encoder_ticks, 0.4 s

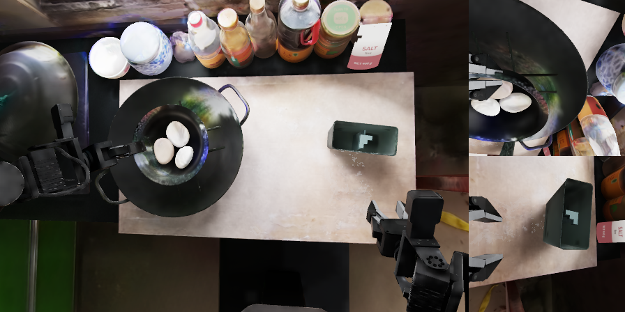R joints 45 -51 4 -151 -82 39 -65, 204 -215 149, 47 0 -88, 0 -100 0, 46. L joints -47 88 -80 -100 123 39 -3, 336 357 140, 27 -55 -79, 16 -78 60, 8. Camera 280 12 871, 5 14 -99, 1 -99 -14
2564,1468,2093,327,1112,2488,1310,46,1510,3050,1135,910,3445,2497,2016,8

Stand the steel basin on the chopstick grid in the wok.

2564,1468,2093,327,1112,2488,1310,47,1521,3036,1125,926,3434,2480,2005,0
